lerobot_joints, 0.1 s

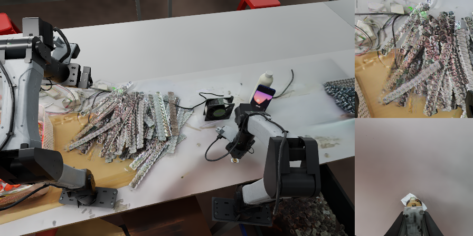R joints 5 82 44 -53 0 -44, 209 -263 44, -1 0 -100, 75 -66 -1, 16. L joints 12 77 99 -83 6 11, 280 321 323, 49 0 -87, 0 -100 0, 98. Camera -192 -39 842, 57 3 -82, 8 -100 3
{"right_j1.pos": 4.6, "right_j2.pos": 81.6, "right_j3.pos": 43.7, "right_j4.pos": -52.6, "right_j5.pos": 0.2, "right_j6.pos": -44.5, "right_grip.pos": 17, "left_j1.pos": 12.4, "left_j2.pos": 77.4, "left_j3.pos": 99.4, "left_j4.pos": -83.1, "left_j5.pos": 6.1, "left_j6.pos": 10.8, "left_grip.pos": 100}

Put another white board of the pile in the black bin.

{"right_j1.pos": 4.1, "right_j2.pos": 80.6, "right_j3.pos": 45.3, "right_j4.pos": -54.9, "right_j5.pos": -0.3, "right_j6.pos": -46.2, "right_grip.pos": 10, "left_j1.pos": 12.4, "left_j2.pos": 77.4, "left_j3.pos": 99.4, "left_j4.pos": -83.1, "left_j5.pos": 6.1, "left_j6.pos": 10.8, "left_grip.pos": 100}
